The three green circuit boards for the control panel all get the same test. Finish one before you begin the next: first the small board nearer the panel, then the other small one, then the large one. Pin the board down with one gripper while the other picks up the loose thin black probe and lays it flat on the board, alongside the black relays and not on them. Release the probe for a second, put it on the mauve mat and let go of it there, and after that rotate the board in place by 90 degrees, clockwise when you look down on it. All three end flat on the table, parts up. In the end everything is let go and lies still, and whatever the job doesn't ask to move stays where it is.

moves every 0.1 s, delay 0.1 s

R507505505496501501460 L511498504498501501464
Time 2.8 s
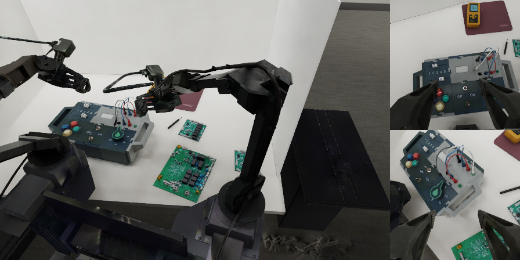C546 R458653420448579533579530553068 L401638437520579558593504463068

R515509509492503502460 L523495508496503503464
R523511516489505504460 L535491513494506504475
R526511521488506505465 L539489515494507505494
R526510522488506505477 L538489517494506506500
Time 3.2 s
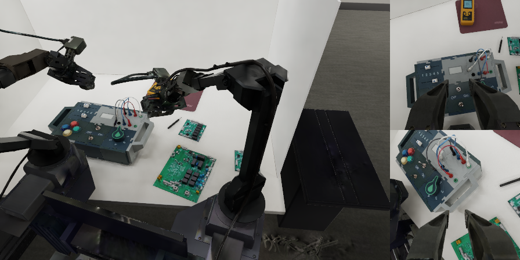C546 R465659423447581523580540544003 L413637440520585549590504457032

R516504517493504504494 L525491512497504504500
R516504517493504503500 L525492512497504503500
R518507517491503503500 L529492514495503503500
R524509520489504504500 L538491516494505504500
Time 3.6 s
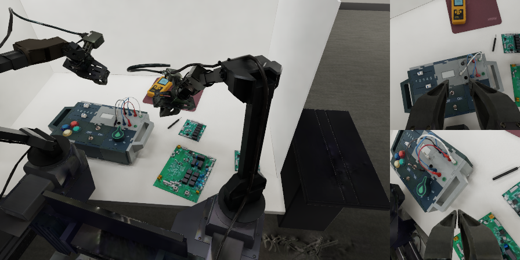C546 R472663427445582515581548535000 L423636444518589542588505452032

R518505517493504503500 L527493511497503503500
R518504517493504503500 L527494511497503502500
R518507517491504503500 L531495513496504502500
R524510520489505503500 L539496515494505502500
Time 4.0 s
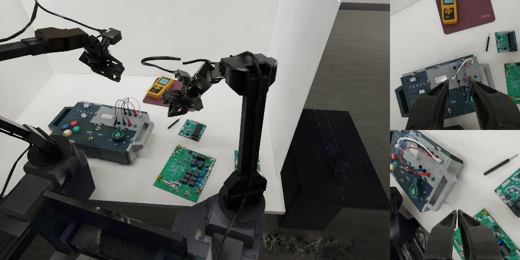C546 R477667430443582508580553527000 L432637447516592536585506448032

R519505517493504502500 L527495511497503501500
R518505517493503502500 L527498510496503501500
R519507517491503502500 L531501512495504501500
R525511519488505502500 L538503513494505502500
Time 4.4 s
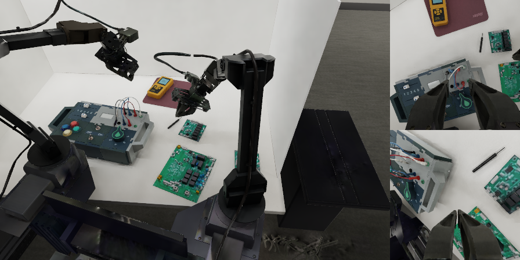C546 R483671435442581500580557517000 L442638450514595528582505443032

R520505516493504502500 L526500509497504501500
R519506516493504502500 L526503508497504501500
R519508517492503501500 L528508510496504501500
R524512519489504501500 L534512511494506501500
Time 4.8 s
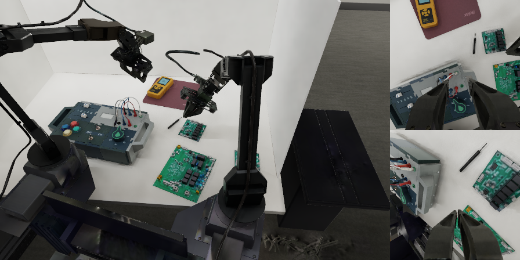C546 R490676439441580493580560505000 L452643452512597521579503439032

R519506515493503501500 L524506508497504500500
R519506515493503501500 L522508507497503500500
R519509516492504501500 L524513508497503499500
R522513518489504501500 L528519508496505500500
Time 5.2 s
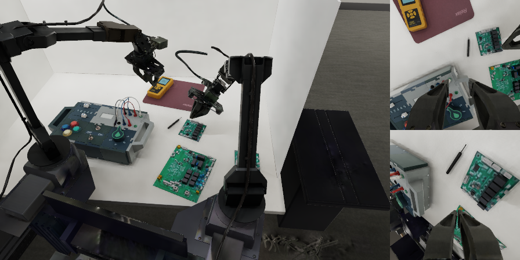C546 R497683443440578484580560492000 L462652454510599512576500434032

R518507514493503501500 L521509506498503499500
R515509513493503501500 L519512506
R514514513492504500500 L520517506502500498500
R515519514490504500500 L523524507503500498500
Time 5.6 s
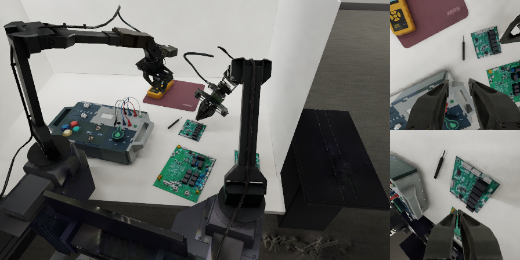C546 R501688446439576477579558482000 L467659455510599509574499433032

R512511511494503500500 L517512505503500497500
R509501508 L515513505502500497500
R505494507 L515519506502500498500
R502493506 L517526506502500498500
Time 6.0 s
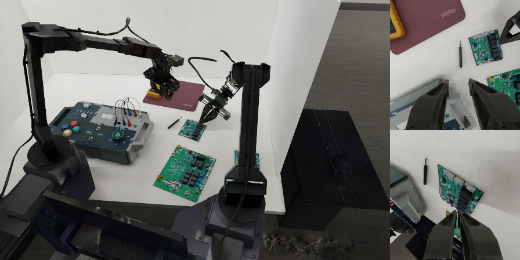C546 R504693447438574473579557476000 L472670456510599509574499433032

R502492506 L514513504503500498500
R502492506 L513514504503500497500
R501492505 L513519505503499497500
R501494504 L513525504502499498500
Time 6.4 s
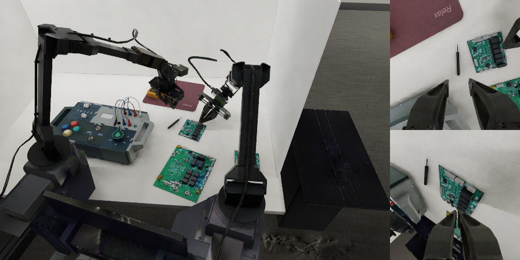C546 R504693447438574473579557476000 L475680456510599510574499433032

R501494504 L510515504
R501495503 L509511503
R501495502 L509508505503500497500
R501497501 L509507505503500497500
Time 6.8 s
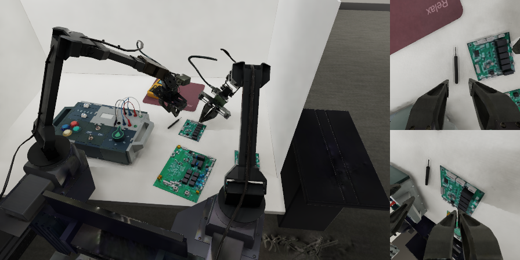C546 R505692448438574474579557476000 L477689455510599510574499433032

L508504505502500497500
L507501504
L506499504
L507497504502500498500
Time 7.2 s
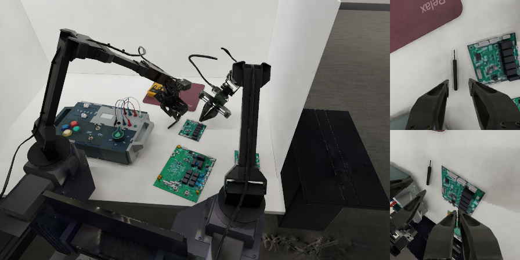C546 R505691448438574475579557477000 L478694455510599510574499433032

L507497504502500498500
L508497504503500498500
L507496505503499498500
L508492506502500497500
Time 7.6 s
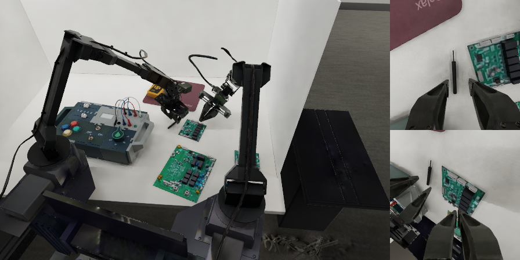C546 R505691448438575475579557477000 L478697455509599510574500433032

L507490505502500497500
L507488506502500497500
L505488506502500498500
L505488506502500498500
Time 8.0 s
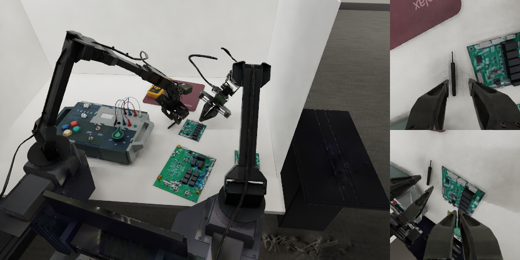C546 R505691448438575475579557477000 L479698455510599510574499433032

L504488506502500498500
L504488505502500498500
L503490504
L503491503
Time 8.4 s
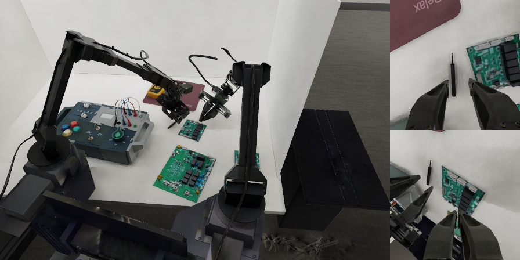C546 R505691448438574475579557477000 L479697455511599510574499433032

L502494502
L501496502
hold
hold
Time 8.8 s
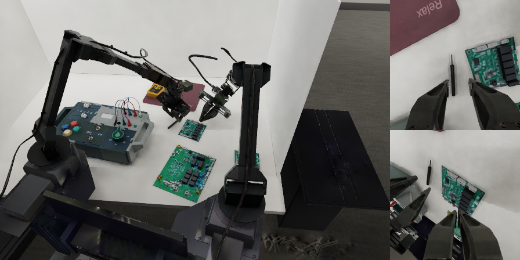C546 R505691448438574475579557477000 L480695456511599511574499433032

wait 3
R500503501
R499506501
R500506501
R499509501500499500500
R499511501
R500511501
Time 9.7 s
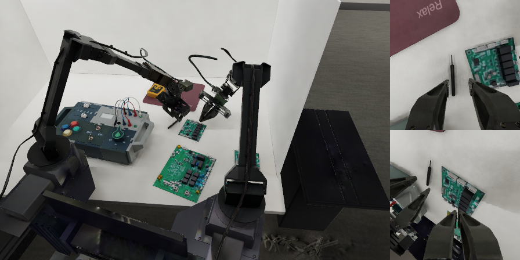C546 R505692449438575475579558478000 L480695456511599511574499433032

R500511501
R499513501
R499511501
R499512502
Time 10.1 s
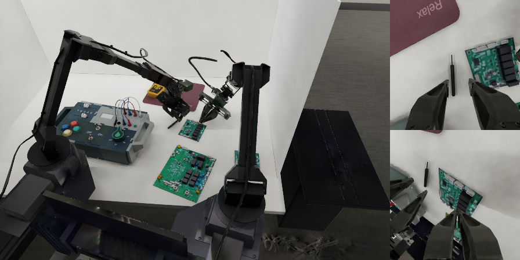C546 R505694449438575475579557478000 L480695456511599511574499433032

R499513502499499500500
R499512501
R499511500
R499511500
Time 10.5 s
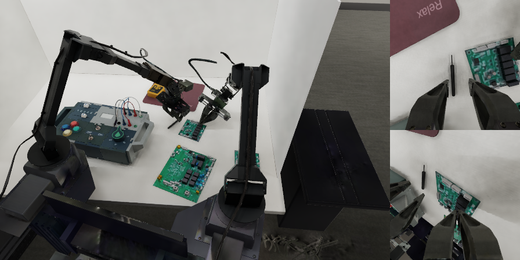C546 R505696449438574474579557478000 L480695456511599511574499433032

R499512500
R499512500
R499512500
R499512501
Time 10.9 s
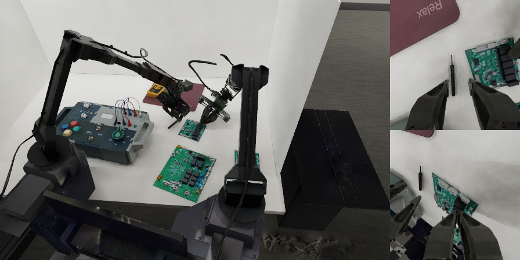C546 R505699449439574474579557478000 L480695456511599511574499433032

R499513501
R499513500
R500500500
hold
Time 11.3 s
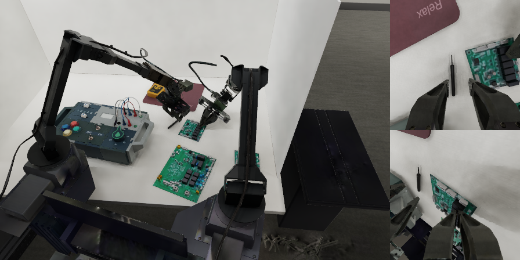C546 R505699449438574474579558478000 L480695456511599511574499433032

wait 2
R500502501
R500504500
R500504500
R500504500
R500504500
R500504500
R500504501
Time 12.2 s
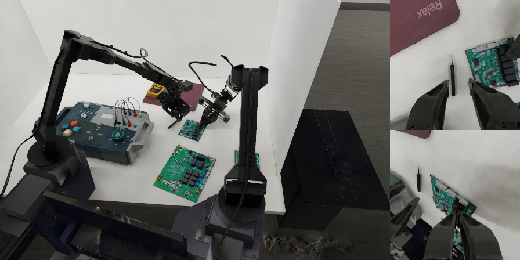C546 R505699449438574474579558478000 L480695456511599511574499433032

R500504500
R500503500
R500503500
R500503500
R500503500
R500503500 L499503500
R500503500 L498506501
R500503500 L498507501
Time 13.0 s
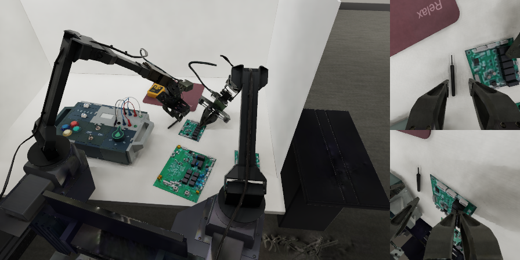C546 R505699449438574473579558478000 L480695456512599512574499433032

R500503500 L496509501
R500503500 L494512501499499501500
R500503500 L493513500
R500503500 L491516500
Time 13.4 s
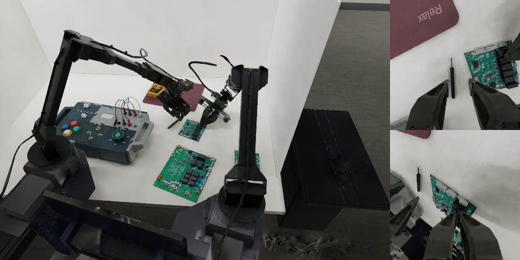C546 R505699449438574473579558478000 L481695457513598513574499433032

R500503500 L491518499
R500503500 L491517498
R500503500 L490518498
R500503500 L490518498
